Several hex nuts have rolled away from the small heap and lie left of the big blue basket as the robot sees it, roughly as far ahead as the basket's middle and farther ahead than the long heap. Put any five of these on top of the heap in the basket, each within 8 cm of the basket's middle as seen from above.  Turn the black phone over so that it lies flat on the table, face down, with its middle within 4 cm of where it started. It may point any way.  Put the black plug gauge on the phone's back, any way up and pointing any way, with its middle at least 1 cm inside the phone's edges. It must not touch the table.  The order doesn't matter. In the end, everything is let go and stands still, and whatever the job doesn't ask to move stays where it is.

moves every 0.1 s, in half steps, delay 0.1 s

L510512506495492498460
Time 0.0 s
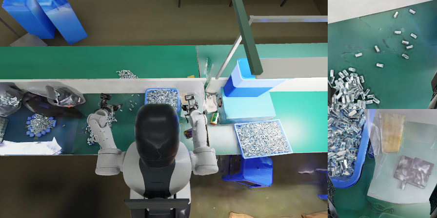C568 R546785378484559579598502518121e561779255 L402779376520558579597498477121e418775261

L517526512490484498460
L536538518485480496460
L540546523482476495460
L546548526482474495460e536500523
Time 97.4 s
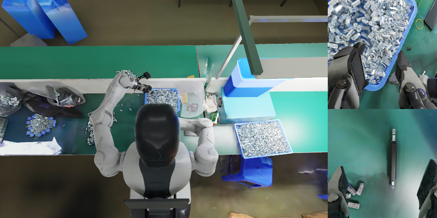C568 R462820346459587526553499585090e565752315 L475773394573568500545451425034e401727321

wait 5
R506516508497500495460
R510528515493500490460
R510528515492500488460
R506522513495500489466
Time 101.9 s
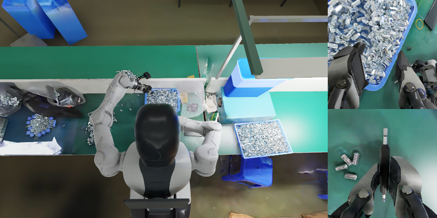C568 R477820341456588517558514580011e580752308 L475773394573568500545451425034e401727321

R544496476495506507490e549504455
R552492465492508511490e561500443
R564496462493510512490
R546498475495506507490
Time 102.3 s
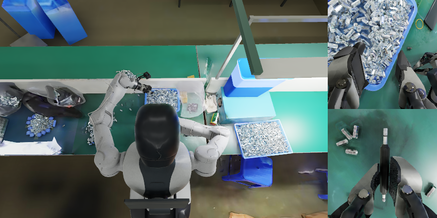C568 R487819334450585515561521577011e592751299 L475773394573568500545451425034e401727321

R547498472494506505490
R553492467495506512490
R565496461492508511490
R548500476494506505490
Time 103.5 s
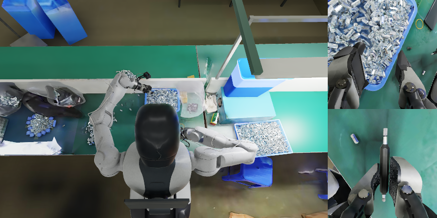C568 R516816315434574511562545565011e617730273 L475773394573568500545451425034e401727321

R550506471496506497490
R555500466500506496490
R565502456499506494490
R545502469498504496490
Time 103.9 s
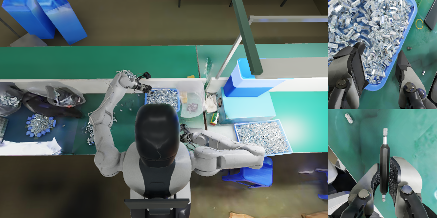C568 R527816309435575513565545561011e621720267 L475773394573568500545451425034e401727321

R545504469500504491490
R554502464505506487490
R563504456505506482490
R542502468503504487490
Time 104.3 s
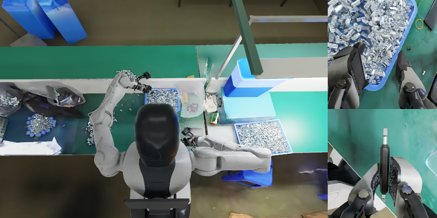C568 R537817303441579517570539560011e622711262 L475773394573568500545451425034e401727321

R543502470502504490490
R555504466505506487490
R565506456504508480490
R541502466501504488490e496462502
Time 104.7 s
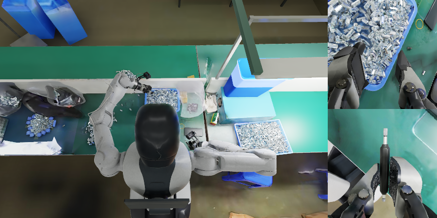C568 R548818297450584523576530558011e622702259 L475773394573568500545451425034e401727321

R539502467501504488490e496466506
R554506464505506484490
R563508456503506483490
R541506466501504488490
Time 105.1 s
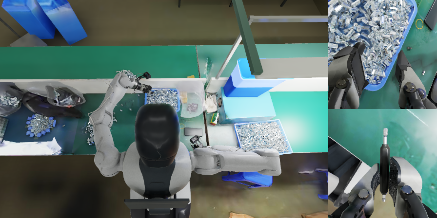C568 R558819291459587527580520556011e621695258 L475773394573568500545451425034e401727321

R543504470503504487490
R554504464504506485490
R559506457503506483490
R542506468503504487490
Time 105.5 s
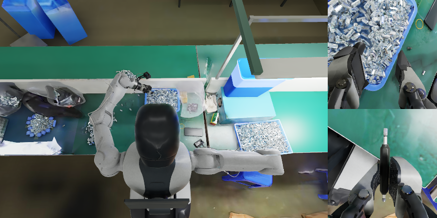C568 R568819284469590531584510554011e620691258 L475773394573568500545451425034e401727321

R534512474502502490490
R532516480503502492490
R530516479501504493490
R522514482501502493490
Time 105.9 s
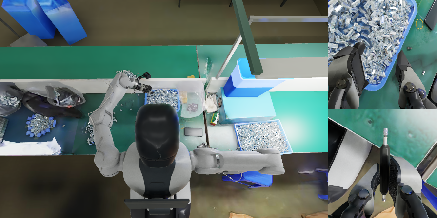C568 R575822280476591534585503552011e620690258 L475773394573568500545451425034e401727321

R518512487
R511508490501502497490
R506510495
R500512496
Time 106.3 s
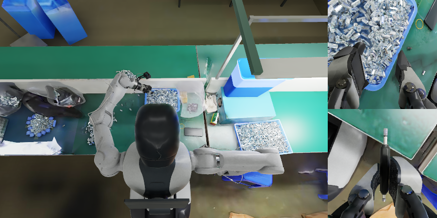C568 R579824277480592535586500551011e620692259 L475773394573568500545451425034e401727321

R502514499
R500516500
R500514500
R500508500
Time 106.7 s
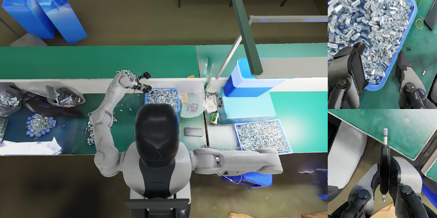C568 R579827277480592535586500551011e621695259 L475773394573568500545451425034e401727321

hold
hold
hold
R497482513
R494464523
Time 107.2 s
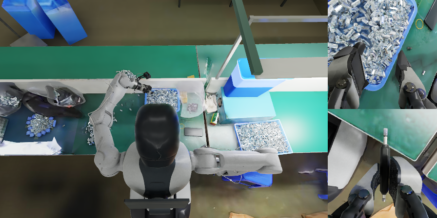C568 R579827277480592534586500551011e621695259 L475773394573568500545451425034e401727321

R484462548500496500490
R480470563502490499490
R478474573504490500490
R477482571503490501490
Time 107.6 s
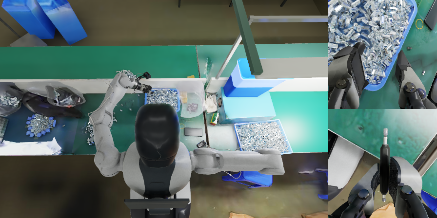C568 R576821286479592533584500554011e620690258 L475773394573568500545451425034e401727321

R475486575503490501490
R472488579503490501490
R480492550504492503490
R481496552504492503490
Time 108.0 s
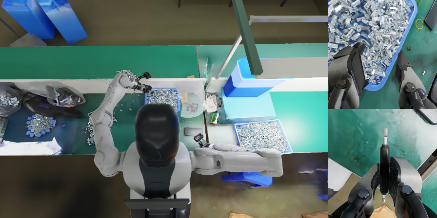C568 R571819299477592531580500559011e620692258 L475773394573568500545451425034e401727321

R481502561500490500490
R473498580504490500490
R482496549504494500490
R481500547503494501490
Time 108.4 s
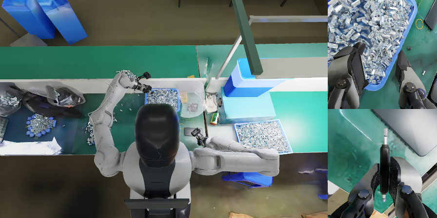C568 R568819309475592530577500564011e621698259 L475773394573568500545451425034e401727321

R480508559500490500490
R474504573504490503490
R481502552503494501490
R486508538503496501490
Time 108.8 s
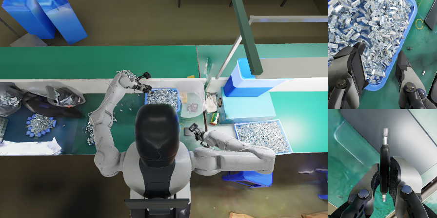C568 R564820319473592529573500568011e622707261 L475773394573568500545451425034e401727321

R487514533501494502490
R489516532
R490512529502498499490
R491508522502496499490
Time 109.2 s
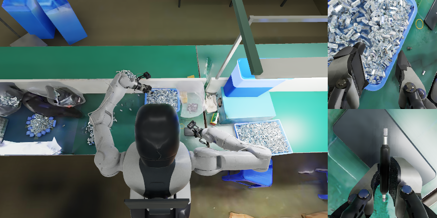C568 R562823325472592528571500570011e622713264 L475773394573568500545451425034e401727321

R495504516
R498508510
R498510505
R498512501
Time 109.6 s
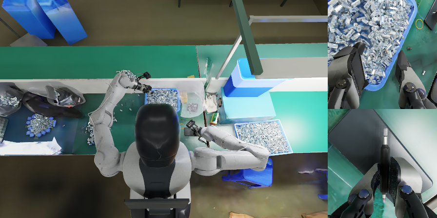C568 R561825328472592528570499571011e621717265 L475773394573568500545451425034e401727321

R500514500
R499514498
R499508498
hold
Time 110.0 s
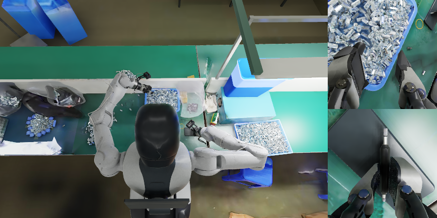C568 R561827328472592528570499571011e621718265 L475773394573568500545451425034e401727321

hold
hold
R500500500500500500540
R500500500500500500540
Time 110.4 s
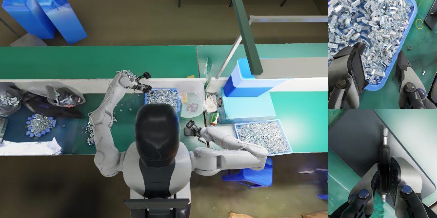C568 R561827328472592528570499572015e621719266 L475773394573568500545451425034e401727321

R500500500500500500531
R500500500500500500512
hold
hold
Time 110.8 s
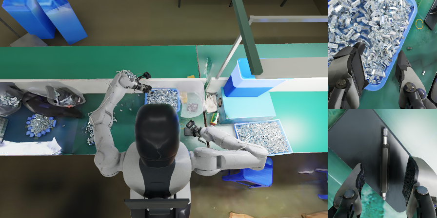C568 R561827328472592528570499572050e621718265 L475773394573568500545451425034e401727321

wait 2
R500484500
R500470500
R494442510504500503500
R487422518507500505500
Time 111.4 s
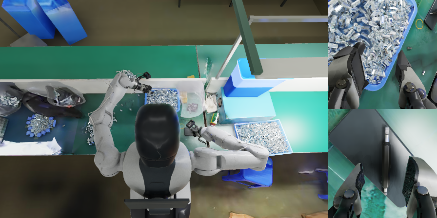C568 R561824328471592528570500571050e622716265 L475773394573568500545451425034e401727321

R486424521510498506500
R487434520508498507500
R495462512
R499484507
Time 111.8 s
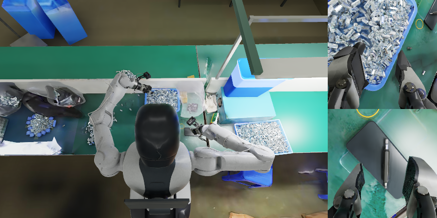C568 R558811331467589532570500571050e622708262 L475773394573568500545451425034e401727321

hold
hold
hold
hold
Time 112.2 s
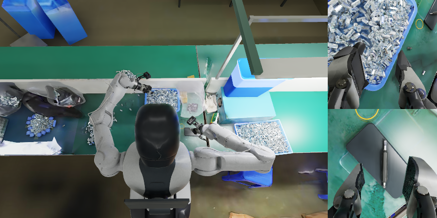C568 R558810331467589532570500572050e622708262 L475773394573568500545451425034e401727321

hold
hold
hold
hold
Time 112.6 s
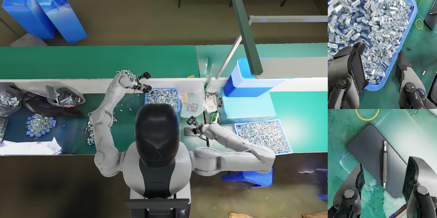C568 R558809331467589532570500572050e622707262 L475773394573568500545451425034e401727321

hold
hold
hold
hold
